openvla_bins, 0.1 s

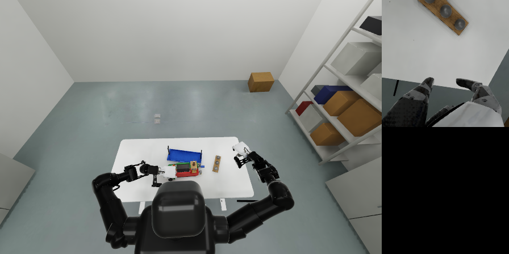R 331 195 1079, -9 47 88, -34 -84 41, 31, tips -1 123 194, 0 173 211, -15 121 160, -37 126 155, -59 132 151. L -151 380 1079, -2 61 79, 100 -4 6, 20, tips 6 107 200, 7 162 213, 18 115 159, 40 119 155, 62 123 151. Camera 1141, 2 -63 -77

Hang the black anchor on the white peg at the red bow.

128 128 128 128 128 128 97 128 128 128 128 128 128 128 128 128 128 128 128 128 128 128 128 127 129 129 130 126 0 128 128 128 128 128 128 128 128 128 128 128 128 128 128 128
